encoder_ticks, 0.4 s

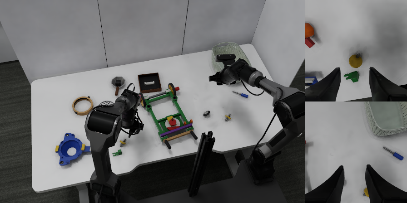R joints 18 83 -59 -17 43 33, 349 -245 184, 48 -5 -87, -11 -99 -1, 30. L joints -26 98 -55 10 59 -11, 244 204 76, -6 19 -98, -40 -90 -15, 40. Camera -433 230 1231, 57 -12 -81, -21 -98 0
2248,2996,1381,1856,2540,2420,30,1756,3158,1426,2167,2717,1919,40

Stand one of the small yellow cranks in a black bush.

2248,2996,1380,1856,2540,2420,31,1701,3186,1423,2225,2738,1927,41
